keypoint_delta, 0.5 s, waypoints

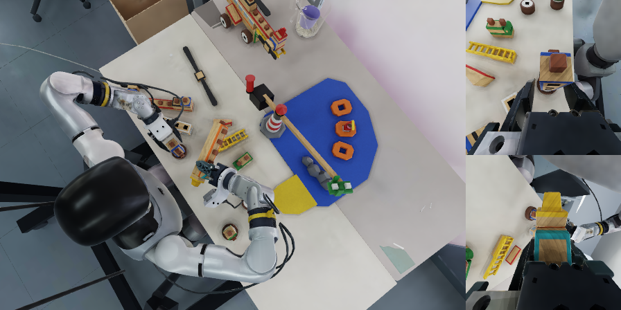R -88 757 114, -73 52 44, -55 -83 8, 31. L -189 824 186, 46 69 -55, -76 -1 -65, 43. Camera 900, 0 98 19, 100 0 0

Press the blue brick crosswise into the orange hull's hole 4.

R500500500483474503517526497 L507510492493502498502502502
